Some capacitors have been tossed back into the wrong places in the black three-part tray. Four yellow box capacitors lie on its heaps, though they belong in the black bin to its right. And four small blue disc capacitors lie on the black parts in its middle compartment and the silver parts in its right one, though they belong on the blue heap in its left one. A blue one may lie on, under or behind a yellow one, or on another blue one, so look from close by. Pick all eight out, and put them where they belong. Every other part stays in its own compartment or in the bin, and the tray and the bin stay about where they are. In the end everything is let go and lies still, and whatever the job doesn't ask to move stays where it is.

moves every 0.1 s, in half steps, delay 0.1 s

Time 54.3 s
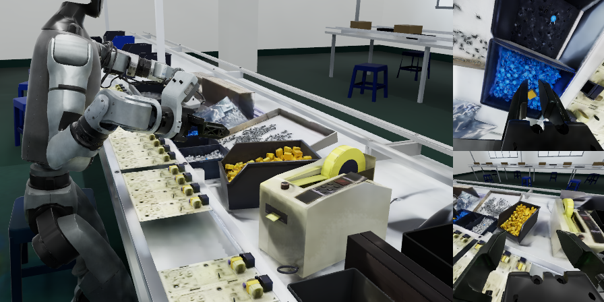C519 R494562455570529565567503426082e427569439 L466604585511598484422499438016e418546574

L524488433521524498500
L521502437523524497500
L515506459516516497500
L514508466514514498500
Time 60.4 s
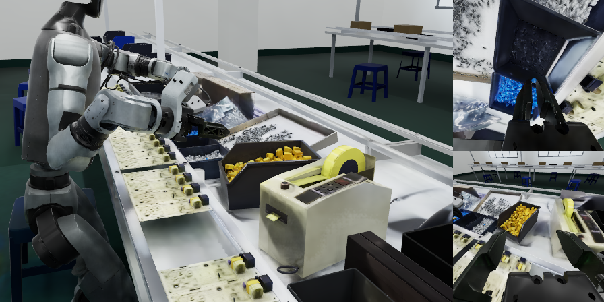C519 R494562455570529565567503426082e427569439 L470600575511599497424507436008e421546573

L493498549483482496493
L494510537488486497493
L495518528490490498493
L493522529491490499493
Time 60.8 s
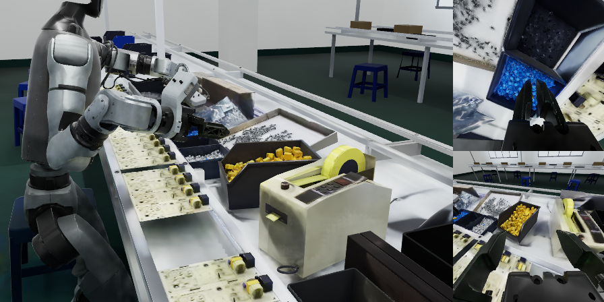C519 R494562455570529565567503426082e427569439 L469601584513599489431502428008e419545574

L494520522491492499493
L495516519493492499493
L497514512495494498493
L497516508
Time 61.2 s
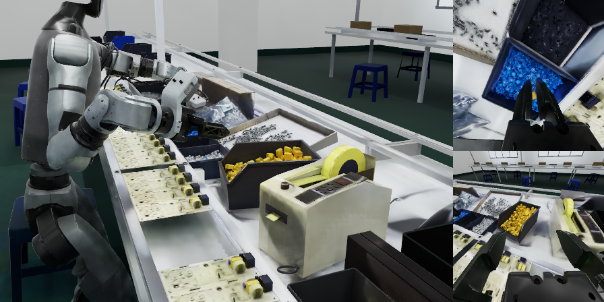C519 R494562455570529565567503426082e427569439 L468604588514598486434499425008e420547573

L498516505
L498516505
L496516506498496501493
L498514505
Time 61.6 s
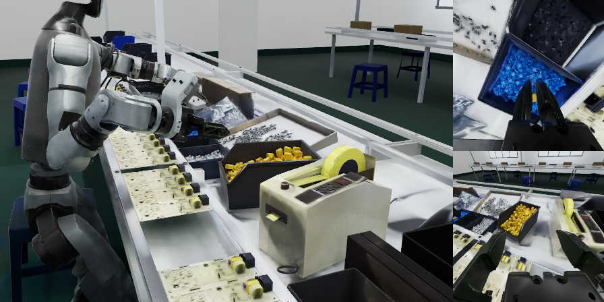C519 R494562455570529565567503426082e427569439 L468606588515598484435498424008e421548573

L497508503500498500514
L497504503500500500509
L499502503500500500506
hold
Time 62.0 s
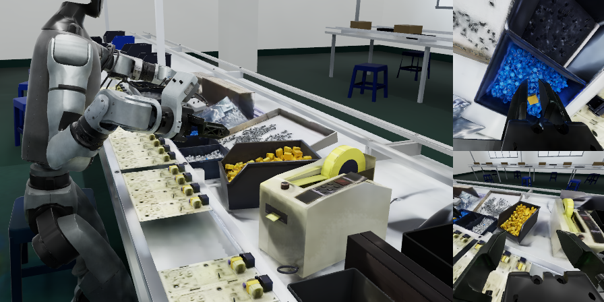C519 R494562455570529565567503426082e427569439 L468607588515598484435497424017e421549572

hold
hold
hold
hold
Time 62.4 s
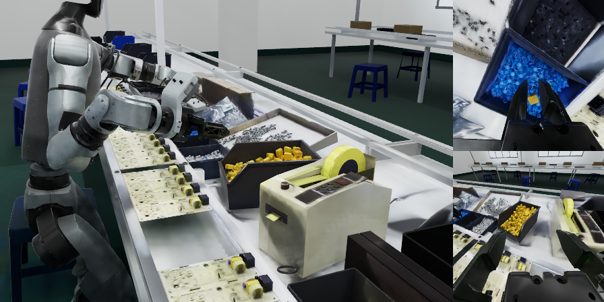C519 R494562455570529565567503426082e427569439 L468608589515598484436497423017e421549572

hold
hold
L496478502501492502500
L492458506502486504500
L488450507503474507508
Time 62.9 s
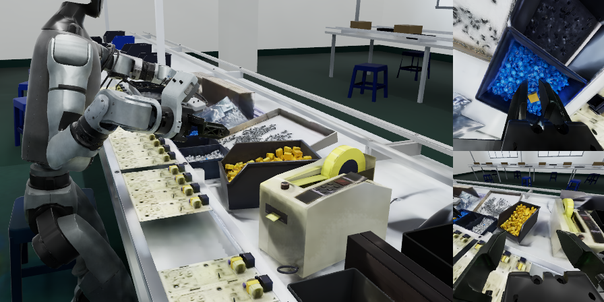C519 R494562455570529565567503426082e427569439 L467606590514598486438498422017e421548573

L485454506503466507508
L480474509502462510505
L478486509502460510500
L479498511502462510500
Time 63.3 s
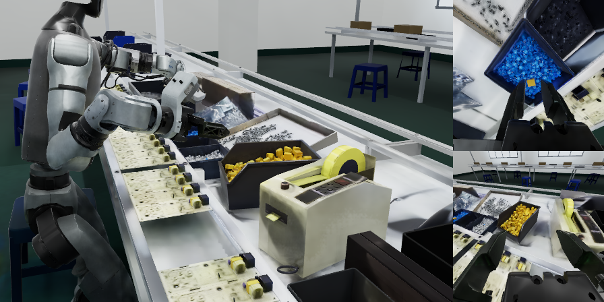C519 R494562455570529565567503426082e427569439 L464599592511599491454497411024e419544574

L484502509503466507500
L486504508502472506500
L489504509502476506500
L489504509502478506500
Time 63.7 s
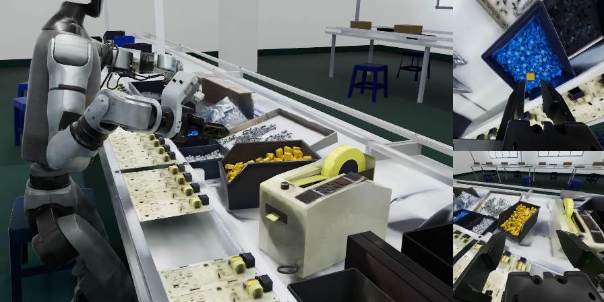C519 R494562455570529565567503426082e427569439 L461600593508600494471497404024e421545574

L489506509502478506500
L486506508502480506500
L492504506502486504500
L497500503501492502500
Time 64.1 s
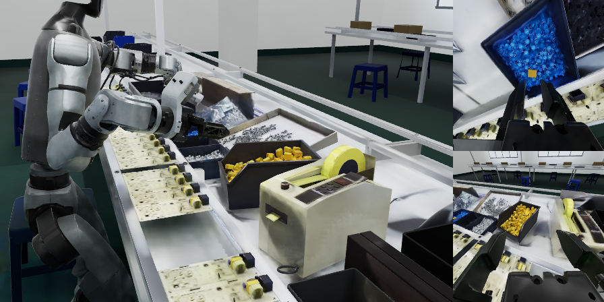C519 R494562455570529565567503426082e427569439 L459601595505600497482497402024e422545573

hold
hold
hold
hold
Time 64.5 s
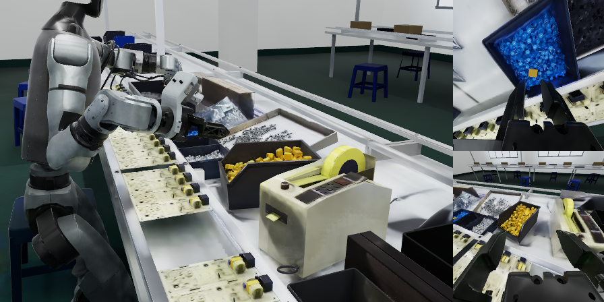C519 R494562455570529565567503426082e427569439 L459601595505600497484498401024e422545573

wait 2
L499518498500508500500
L500534496500518500500
L501538497500516500500
L503530501500508500500
L500522504
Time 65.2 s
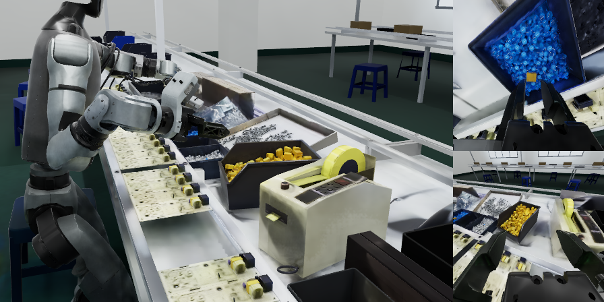C519 R494562455570529565567503426082e427569439 L460605594505600496478497403024e422547572

L495516504
L495510504
L496508502
L496506500500500500476
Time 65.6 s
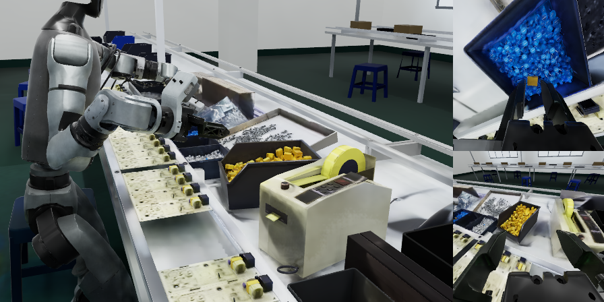C519 R494562455570529565567503426082e427569439 L460608594505600496477497403024e423548571

L496502502502502499476
L498502501500502500484
L498502501500500500484
L498502501500500500484
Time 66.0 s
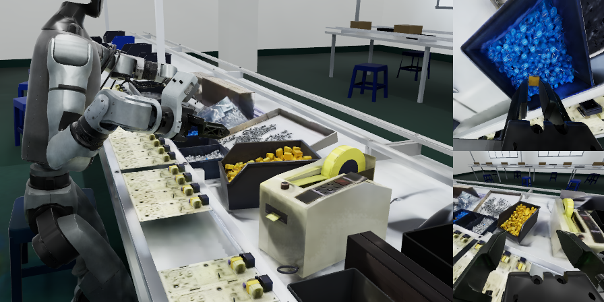C519 R494562455570529565567503426082e427569439 L460608594505600496477497403017e423548572

L497486499
L496472502
L497450499
L500438496
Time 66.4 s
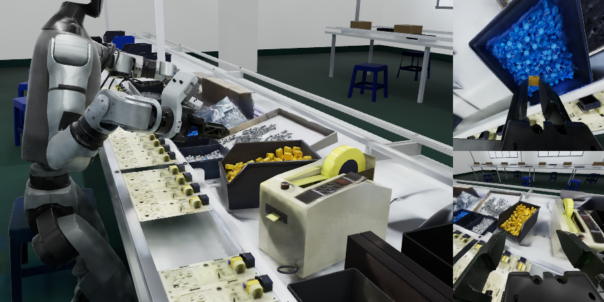C519 R494562455570529565567503426082e427569439 L459605595505600497477498403017e422547573

L500456496
L499482494
L500496496
L502496499
